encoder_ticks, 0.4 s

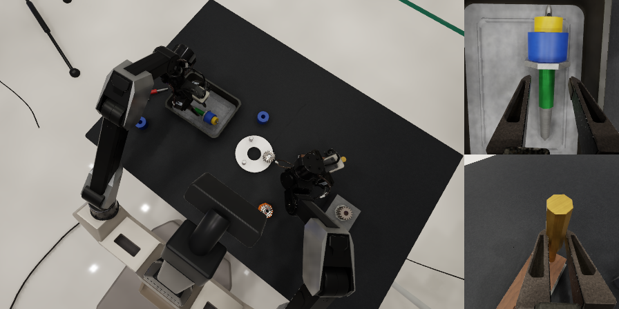R joints 31 112 -72 -45 -64 9, 513 -203 128, 80 -49 -35, -53 -85 0, 16. L joints 5 112 -107 57 -37 93, 419 275 70, 2 -53 -85, -100 -3 -1, 33. Camera 208 -21 855, 18 13 -98, 59 -80 0
2401,3320,1230,1541,1321,2155,16,2110,3321,836,2694,1628,3107,33

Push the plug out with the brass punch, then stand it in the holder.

2396,3355,1216,1526,1326,2156,0,2110,3321,836,2694,1628,3107,34
